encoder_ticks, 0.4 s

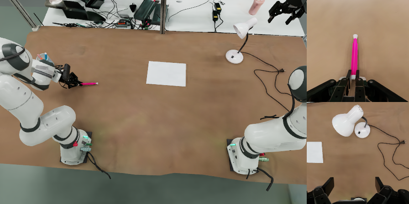R joints -4 4 -3 -79 3 81 -5, 552 -575 507, -2 6 -100, -1 -100 -6, 88. L joints 37 20 -13 -140 -49 137 150, 417 597 21, 9 -61 -78, -99 -15 0, 12. Camera -224 12 1169, 41 3 -91, 5 -100 -1
2007,2097,2016,1148,2087,2971,1993,88,2468,2274,1899,450,1485,3605,3755,12

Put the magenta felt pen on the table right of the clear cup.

2007,2097,2016,1148,2087,2971,1993,88,2501,2277,1869,446,1494,3614,3753,32
